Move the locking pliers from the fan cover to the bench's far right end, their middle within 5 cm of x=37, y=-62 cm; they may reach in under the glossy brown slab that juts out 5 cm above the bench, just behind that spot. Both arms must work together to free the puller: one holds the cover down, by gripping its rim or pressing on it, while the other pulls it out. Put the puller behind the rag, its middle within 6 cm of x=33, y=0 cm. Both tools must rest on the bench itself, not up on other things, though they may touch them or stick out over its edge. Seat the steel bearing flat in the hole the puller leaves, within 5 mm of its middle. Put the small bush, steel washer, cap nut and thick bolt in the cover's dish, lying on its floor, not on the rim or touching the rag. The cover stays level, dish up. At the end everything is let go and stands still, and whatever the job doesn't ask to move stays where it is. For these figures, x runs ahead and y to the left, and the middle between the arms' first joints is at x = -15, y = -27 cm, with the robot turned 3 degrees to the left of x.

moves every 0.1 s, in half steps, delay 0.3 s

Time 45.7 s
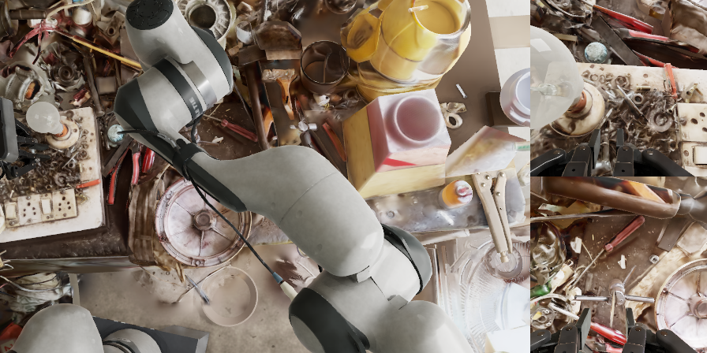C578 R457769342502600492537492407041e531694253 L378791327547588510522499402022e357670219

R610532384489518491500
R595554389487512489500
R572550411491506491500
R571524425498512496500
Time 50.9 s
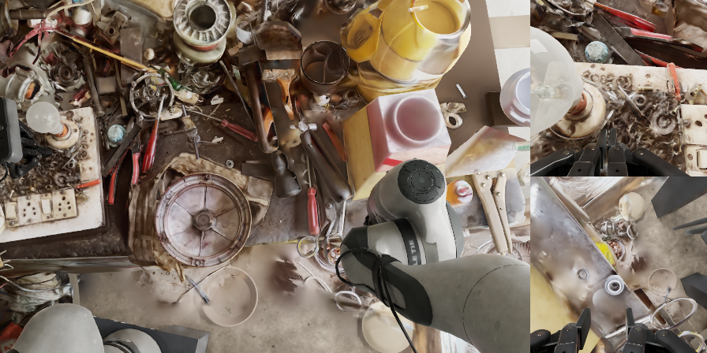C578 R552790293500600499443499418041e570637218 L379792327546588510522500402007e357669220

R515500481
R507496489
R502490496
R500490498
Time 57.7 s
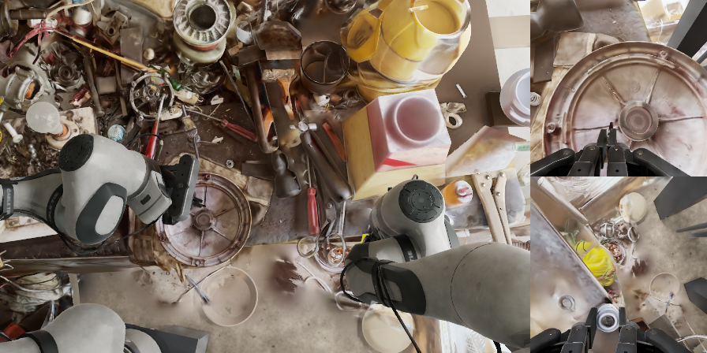C578 R556804289500600500444500417026e569642228 L459800302545589491482500402007e375658250

L503502514
L505502510500500498514
L504500506500500498511
L504500502498500498510
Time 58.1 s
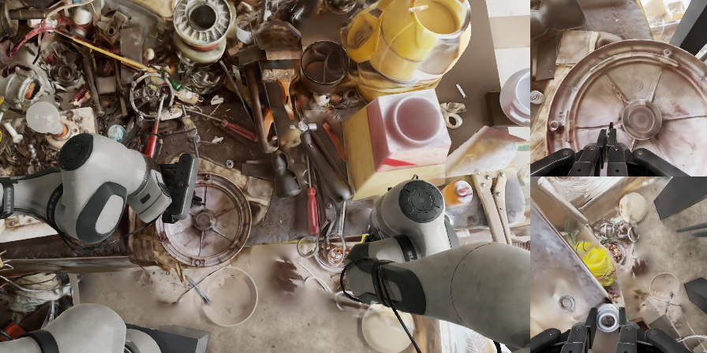C578 R556804289500600500444500417026e569642228 L459800303545589492483500401007e375658251

hold
hold
L498500496
L496500496
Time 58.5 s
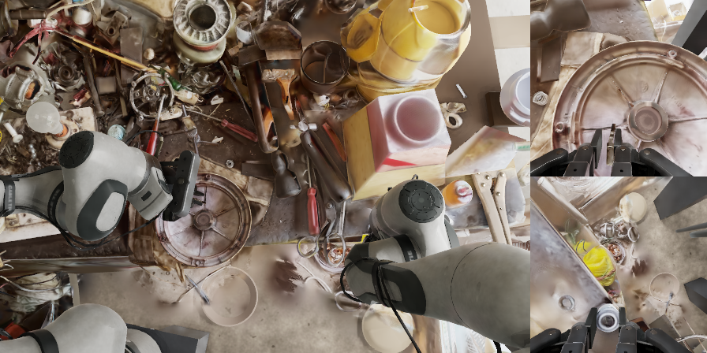C578 R556804289500600500444500417026e569642228 L460800304546588493483500401017e374659252

L496502496
L496500496
L496500496
hold
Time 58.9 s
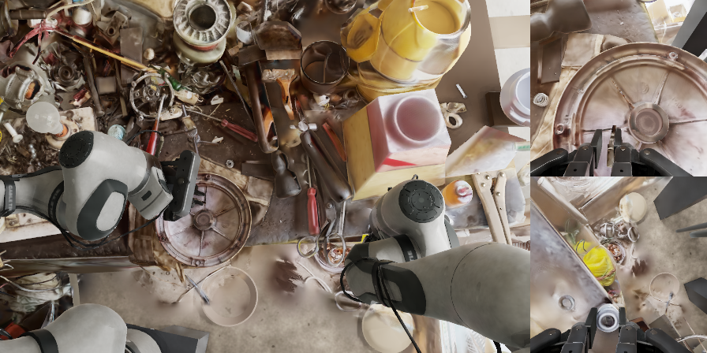C578 R556804289500600500444500417026e569642228 L460800304547588492483500401017e374660252

hold
hold
hold
R500476498 L494476500
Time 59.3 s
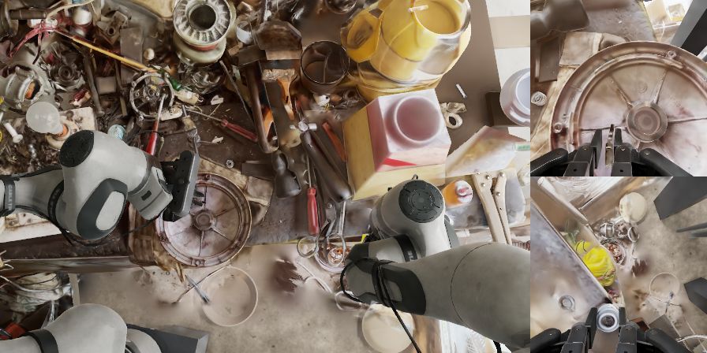C578 R556804289500600500444500417026e569641228 L460800304546588491483499401017e374660251

R498454496 L490452501
R481424485500494500490 L484434503
R464400472498488500490 L480426497
R427396465498478500490 L447424492500490498506
R399400461500470500490 L417424488500482498506
R390430469500468502490 L405434486502480496515
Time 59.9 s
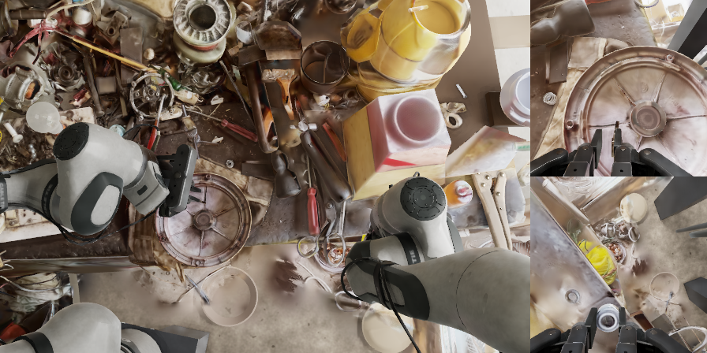C578 R555798289501600500445500417026e569639223 L458794306545589492483500401017e372658245

R392462479498470502490 L407446484502480494511e476506355
R401486489496472502490 L423452483501482492508
R432500497496480502490 L461464485501490492500
R428504509496480502490 L463466492501490492500
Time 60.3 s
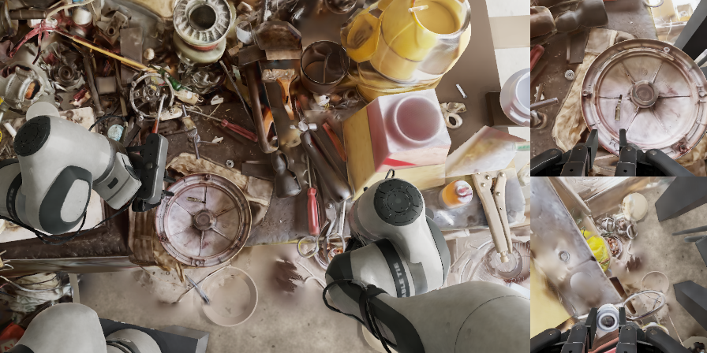C578 R541785285501600501457501410026e569634210 L444783307544590496493499400031e370655227

R419508513496478500490 L460468495502490494500
R403510517494472500490 L444468500500488494500
R419514515494476500490 L456474499500490494500
R417516518494476500490 L448476505500492498500
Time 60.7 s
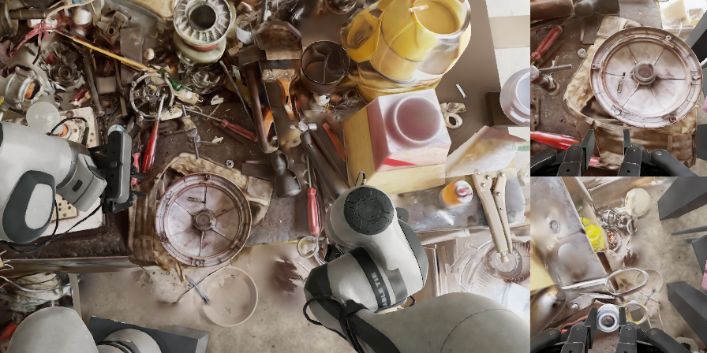C578 R529782284500600502467502406026e567634208 L432777307545589501503500400035e368656211

R415516520494474500490 L443478510500494502500
R405516520496472498490 L431478515498494506500e504502476
R421516519496476498490 L447482512e503502484
R417516518496476498490 L443486514498498506505
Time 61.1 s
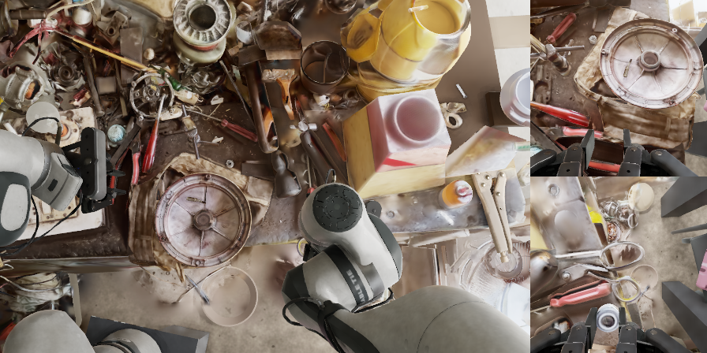C578 R519782284500600502476502403026e564635211 L422775308544590504510500400035e368657204

R411516518494476500490 L437490516498496506505
R399516519494472500490 L423492519499496508500
R417516516494478500490 L439496514499498508500
R415518516496476498490 L433500515499498508507
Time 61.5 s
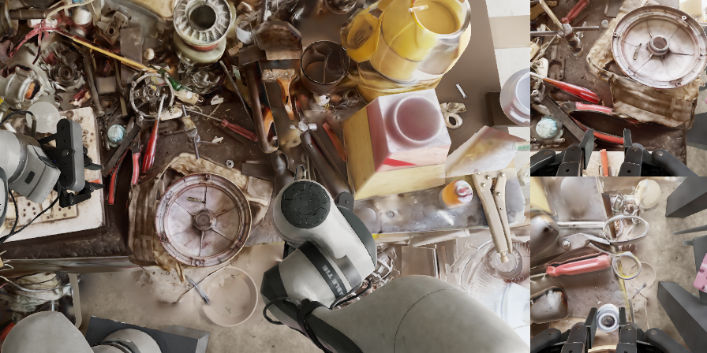C578 R508782286500600502487502401026e561637215 L412772310541591505515499401038e369657202

R411518518496474498490 L427504515499498510507
R399518519496470498490 L413506518497496512505
R417518516494476500490 L431508513497498512500
R413518516494476500490 L429508515497500512500
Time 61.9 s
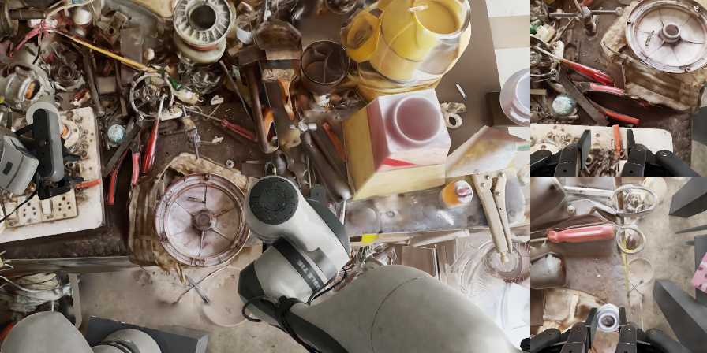C578 R497782287500600502497502400026e557639219 L402770314538592507520499402044e369657201

R411520516494474500490 L425508519497500514500
R399518519496470498490 L413508524495498516500
R417518516496476498490 L433508521495500514500
R419524513494480500490 L431506523495500514500
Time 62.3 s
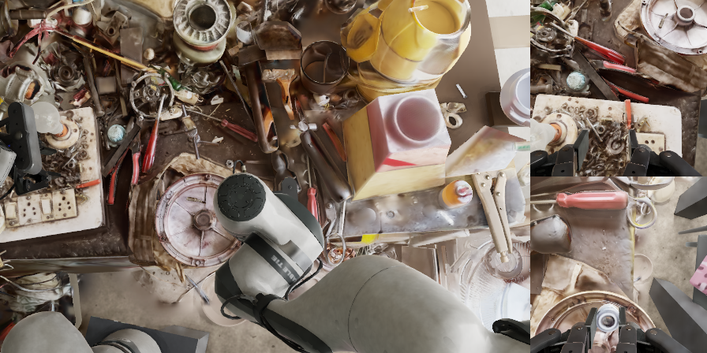C578 R486783288500600502508502400026e553642223 L390769316534594508525500403047e370656202

R423528515494484500490 L428506525495500514500
R425530515494484500490 L422506527495500514500
R433528515496486498490 L431506525495500514500
R439530512496490498490 L454520525497502510500
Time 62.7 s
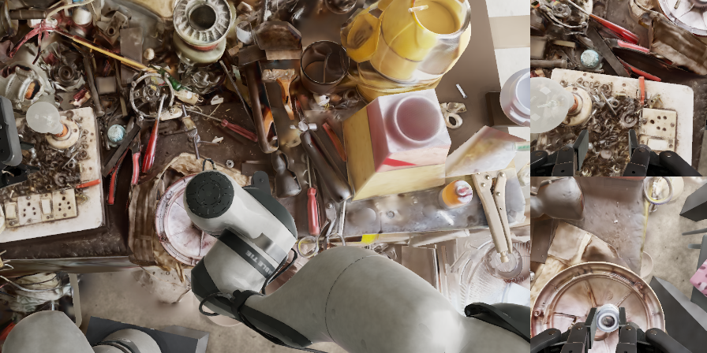C578 R475783289500600502518502402026e549646227 L379769319529595509529500404047e370655205

R447528510496492498490 L474530526497504510500
R453528509496494500490 L486536525497504508500
R461526511 L492534527499504508500
R467524510 L492528529501502508500
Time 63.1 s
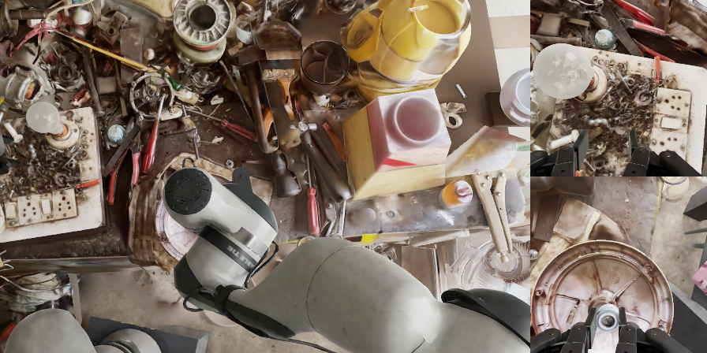C578 R467785290500600502522502403026e545649230 L370770322525596509532500405047e370655209

R468524508 L492524527501502508500
R470522508 L492522527502500506500
R470522506 L494520526502500506500
R472522506 L494520526502500506500
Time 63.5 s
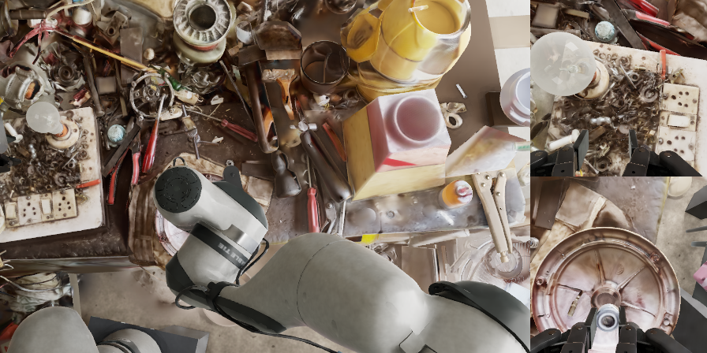C578 R463786291500600501524501403026e543652232 L369775324524597506531498405047e368656214

R474520506 L496516524502500506500
R478518505 L497512522502502506500
R482518505 L499508520
R486516505 L499506518
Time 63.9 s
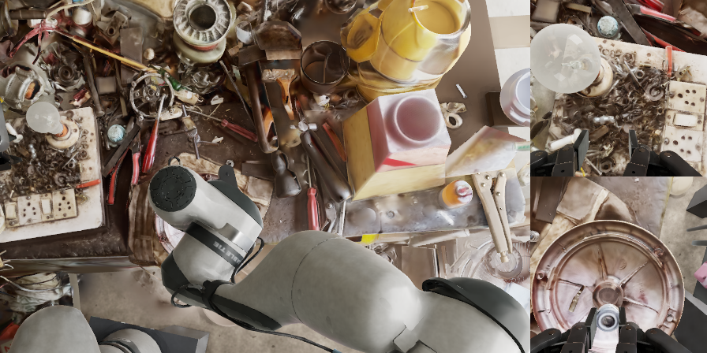C578 R461787291499600501524501403026e542653233 L368777325524597506531498405047e367657216

R486516505 L499506516
R488514505 L499506516
R490510503 L501504514
R494506502 L501502510
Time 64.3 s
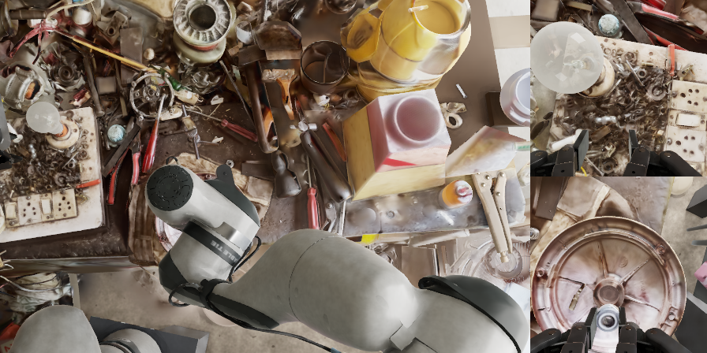C578 R460788291500600501524501403026e541654233 L368777326523597506531498405047e367657217

L498500504
hold
R500496498 L496500496
R502496496 L498500496
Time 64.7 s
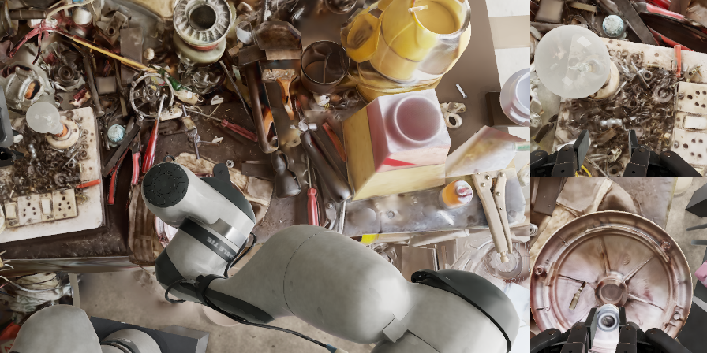C578 R459790292500600500524500403026e540656235 L368778328522597507531500405047e367657218

R502496496
R502498496
R502498496
R504498498
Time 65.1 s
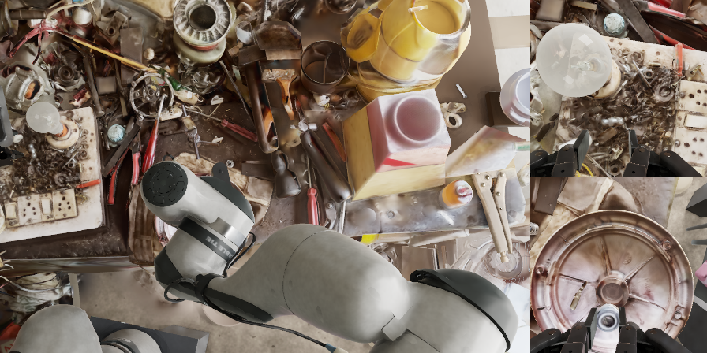C578 R459790292500600500524500403026e540656235 L368778328521597507531500405047e367657219

R504498498
R504498498
R514504499 L508522499500496498500
R524510500 L514544501500494498500
R524510500 L514544501
R528514502 L518548503500494498500
R528514504 L516544505
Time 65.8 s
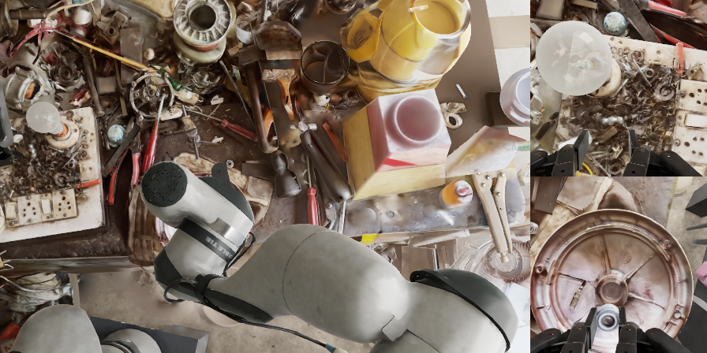C578 R459790292500600500524500403026e540656235 L367779328521598507532500405047e367657219

R526514506 L517542507502494498500
R520510507 L514530505
R515512507 L514524505
R509514507 L513522507
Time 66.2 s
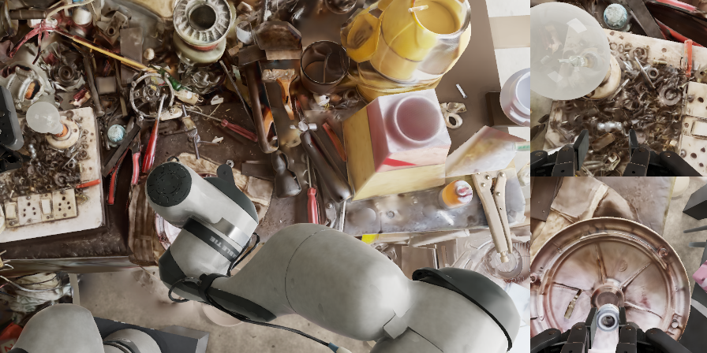C578 R462792291502600499524498403026e540656235 L368786328520598507534500406047e366658222

R507514508 L513522507
R505512508 L515522507
R503514508 L515520507
R503516508 L513518507
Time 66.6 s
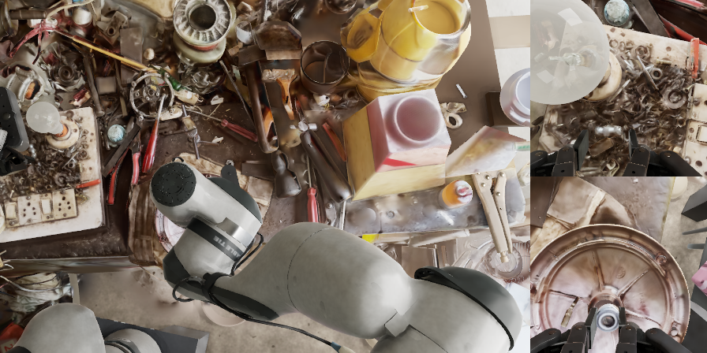C578 R463793291502600499524498403026e540656236 L369789328519598507535500406047e366658224

R503518510 L513518507
R501522510 L513518507
R501524510 L513514507
R499526508 L511512507
